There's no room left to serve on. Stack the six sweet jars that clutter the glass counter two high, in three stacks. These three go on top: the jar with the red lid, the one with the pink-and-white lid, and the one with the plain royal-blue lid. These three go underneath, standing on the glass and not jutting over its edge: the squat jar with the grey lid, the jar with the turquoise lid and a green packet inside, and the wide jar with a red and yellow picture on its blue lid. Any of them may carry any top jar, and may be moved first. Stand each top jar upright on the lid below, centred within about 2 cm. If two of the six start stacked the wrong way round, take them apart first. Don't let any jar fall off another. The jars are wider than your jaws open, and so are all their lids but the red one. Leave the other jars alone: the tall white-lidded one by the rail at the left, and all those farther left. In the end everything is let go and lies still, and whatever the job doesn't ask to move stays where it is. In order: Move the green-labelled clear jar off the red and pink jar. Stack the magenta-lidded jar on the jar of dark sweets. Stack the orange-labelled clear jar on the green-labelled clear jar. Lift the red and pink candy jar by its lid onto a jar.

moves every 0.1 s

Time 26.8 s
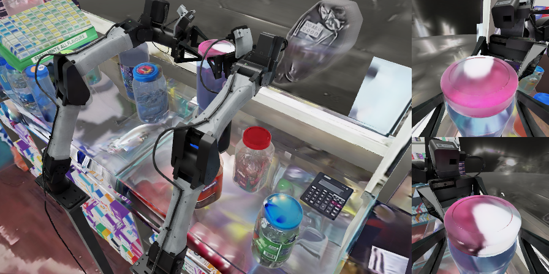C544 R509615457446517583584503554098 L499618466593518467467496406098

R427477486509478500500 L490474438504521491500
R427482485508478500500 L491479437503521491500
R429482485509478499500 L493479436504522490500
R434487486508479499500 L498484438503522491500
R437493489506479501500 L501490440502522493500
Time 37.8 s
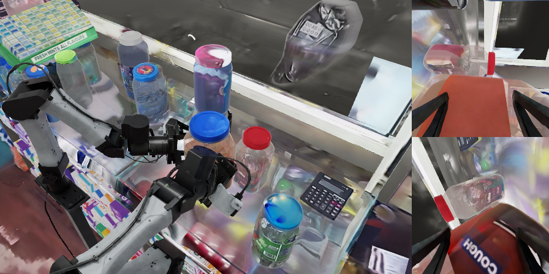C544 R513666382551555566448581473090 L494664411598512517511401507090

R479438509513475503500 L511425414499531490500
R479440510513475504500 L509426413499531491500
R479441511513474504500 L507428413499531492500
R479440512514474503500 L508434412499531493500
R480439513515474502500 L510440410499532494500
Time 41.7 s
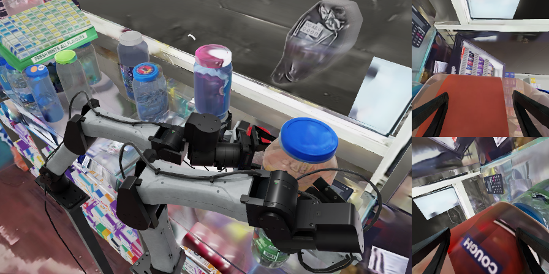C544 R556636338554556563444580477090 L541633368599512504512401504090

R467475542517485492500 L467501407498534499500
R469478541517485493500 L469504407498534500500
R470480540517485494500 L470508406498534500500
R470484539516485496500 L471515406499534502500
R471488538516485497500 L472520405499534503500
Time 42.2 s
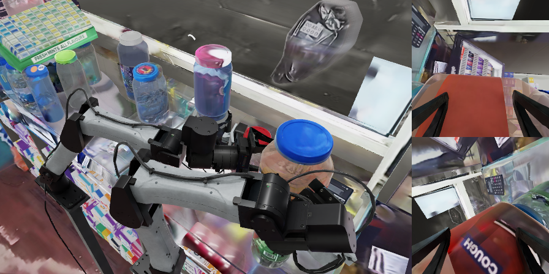C544 R555638338556554563447582478090 L540635368599510504510401504090

R472491538515486498500 L473525405500534504500
R473491537515486499500 L473524405500534505500
R473490537515486500500 L474524404500534505500
R473490537515486501500 L474523404500534505500
R473490537515486501500 L474523404500534506500
R473490537515486501500 L474523404500534506500
R473490537515486501500 L474523404500534505500
R473490537515486501500 L474523404500534505500
R473490537515486501500 L474523404500534506500
R481489522510491502500 L486512447500519504500
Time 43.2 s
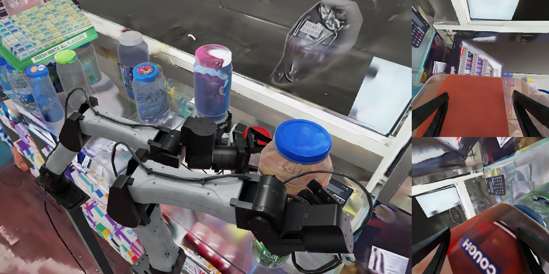C544 R555638338557553563448583478090 L539635369599509504509400504090

R489489506506496502500 L498501490501503503500
R493493499503499502500 L500498508501497503500
R499497493500502500500 L501496524501491501500
R501496489 L500498527501492500500
R502497486 L498501529501492500500
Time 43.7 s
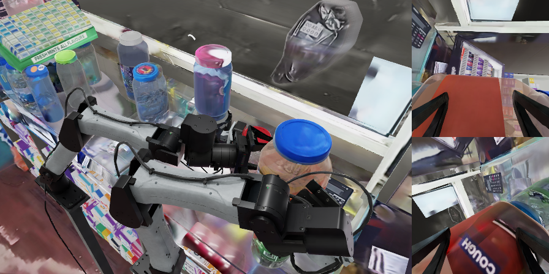C544 R554638338554555564445581478090 L539634369599511505510401504090

R503497486 L497502527501494500500
R503498487 L496504527501495501500
R501495486497503497500 L492505529507494504500
R500493483495505495500 L488503530513493506500
R499490476491509492500 L483505537524491510500
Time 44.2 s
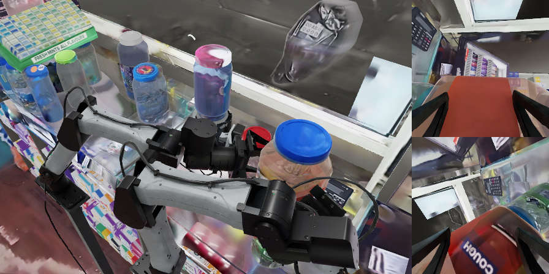C544 R555638335555555563446581477090 L538637369599514505514401499090

R498488470487513489500 L479509544533488513500
R493487466484515487500 L478512550540487515508
R490490465484517489500 L478513554544485516508
R491495464484518491500 L478513556545485517500
R492497463485518492500 L477513556546484517500
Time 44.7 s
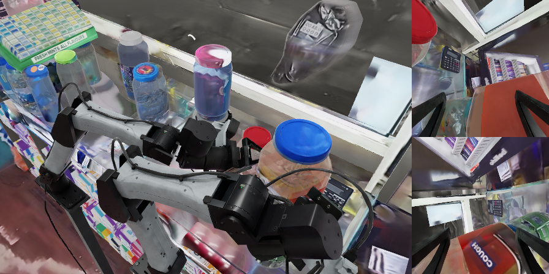C544 R556631325574551544460586468090 L532645377594528519534415458098

R492498461485519492500 L476512556547484518500
R491497461485519491500 L474511556547484520500
R491496461485519491500 L474511556547484521500
R490496462486519492500 L475510554546485522500
R490497463487518493500 L479511552544486521500
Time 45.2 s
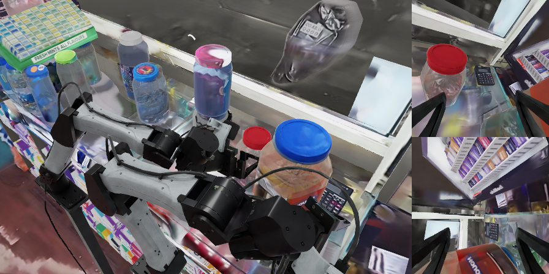C544 R555626311589542516468584457090 L526653389583532545555463425098

R490498465488517493500 L483512551541486521500
R491501472491515495500 L487513545532487518500
R492503478493512498500 L491514541525488515500
R492505484496509500500 L493516534517489510500
R493504486498508501500 L494517530511490507500
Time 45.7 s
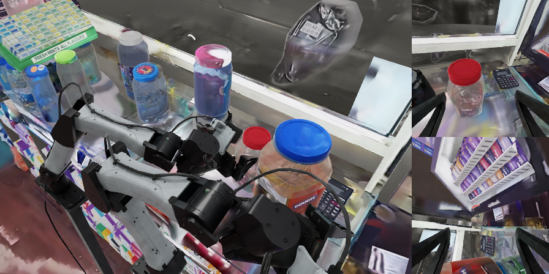C544 R555625305593536504470582451090 L524653394578527557560495420098

R493504489499507501500 L494516528508490506500
R493504490499506500500 L494517527506491505500
R493503491499505500500 L494518527505491505500
R493503491499505500500 L495518527505491505500
R495502493499504501500 L495515524504492504500
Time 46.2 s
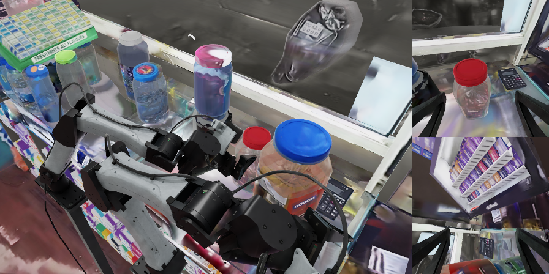C544 R553625303593536500468582452090 L524655398574526561564500423098

R497502495 L496510517502494503500
R498502497 L498505507501497501500
R499502499 L499501501
R499502500
hold
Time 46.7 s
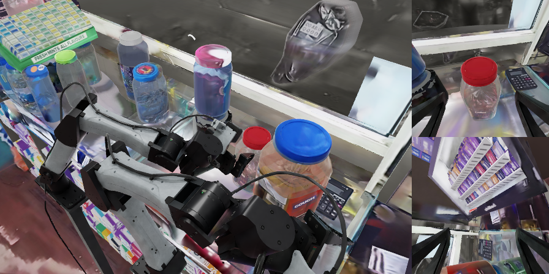C544 R553626302593537498467581452090 L523657401571527565567503426098

hold
hold
hold
L507503506
L513505513
L522508522
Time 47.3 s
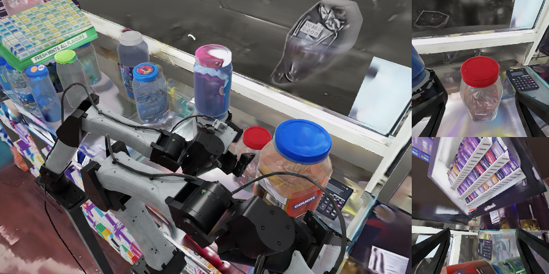C544 R553626302593537498467581452090 L524659404570527566568503427098

L529508526
L533501524
L534496521499504498500
L529491515499504497500
L524491511499504497500
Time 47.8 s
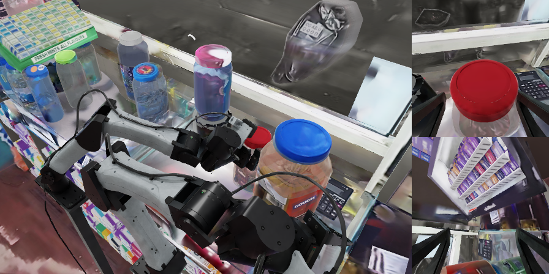C544 R553626302593537498467581452090 L535665414569528567569503427098

L516492507500503498500
L512492504500503499500
L508491502
L506490501
L505489500
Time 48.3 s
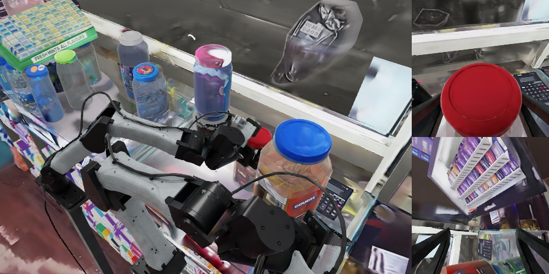C544 R553626302593537498467581452090 L537666416570528566568503427098

L505489500
L505489500
L503490500
L502494500
L501497499
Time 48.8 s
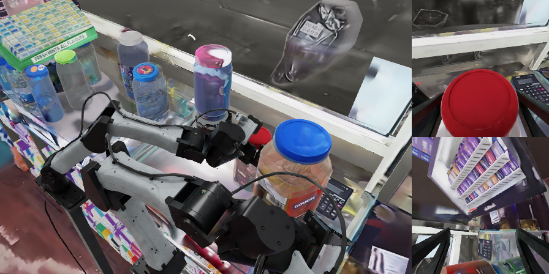C544 R553626302593537498467581452090 L538663416571527565567502426098

L501498499
hold
hold
hold
hold
L500500500500500500468
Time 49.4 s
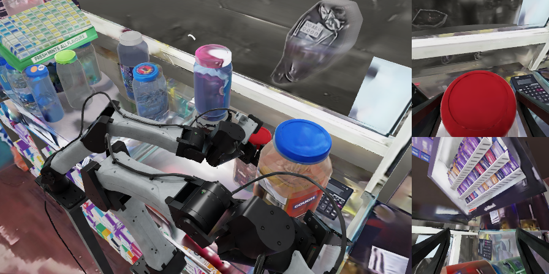C544 R553626302593537498467581452090 L539663416571527565567502425091

L500500500500500500469
L500500500500500500483
L500500500500500500483
L500500500500500500483
L499488501500499497490
L498475502500499494490
L497464502499499493490
L496453502499499493490
L488437502499498491490
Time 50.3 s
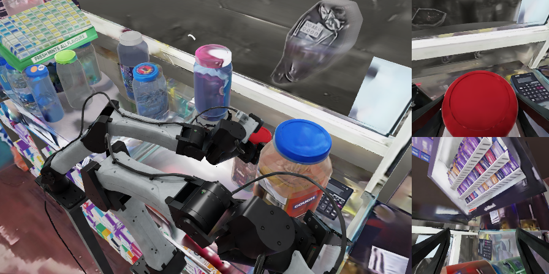C544 R553626302593537498467581452090 L538661416571529564566504425084

L480423502499497489490
L463424502499496491490
L448419502500496491490
L434405505499495488490
L427399505499495486490
